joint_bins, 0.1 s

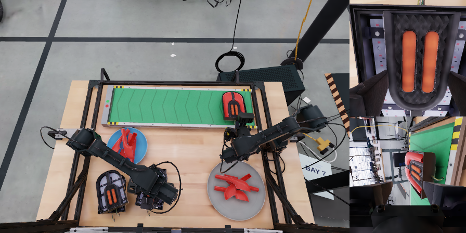R joints 19 90 44 -82 59 42, 98 -287 143, 92 -2 -39, -39 2 -92, 60. L joints -29 124 107 -72 5 70, -219 101 94, -9 4 -99, 15 99 3, 59. Camera -299 3 1034, 41 1 -91, 1 -100 0

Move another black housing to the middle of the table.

128 128 128 128 128 128 191 128 128 132 124 128 128 56
